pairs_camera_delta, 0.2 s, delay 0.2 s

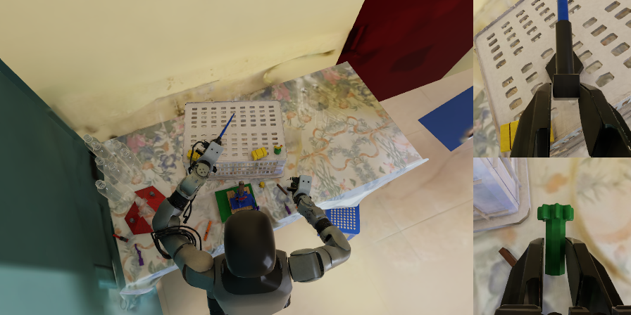R 247 117 1174, -6 -41 91, 97 18 14, 15. L -93 -24 1033, 18 -51 84, 83 54 15, 20. Camera 1163, 0 -43 -90

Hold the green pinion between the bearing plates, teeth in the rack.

R: position x=-7 y=+2 z=-15 rotation rx=+3.6 ry=+1.1 rz=-8.4 grip=-15 | L: position x=-24 y=-2 z=-4 rotation rx=+6.6 ry=-4.6 rz=+4.2 grip=-20
